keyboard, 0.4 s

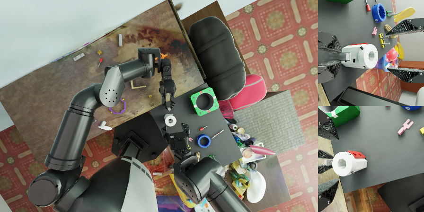R 79 692 -177, -4 97 26, -99 0 -16, 78. L 58 768 -91, 10 50 -86, -99 1 -11, 17. Camera 819, 0 99 -11, 100 0 0

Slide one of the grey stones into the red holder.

R> a4 f2 q1 L> x17
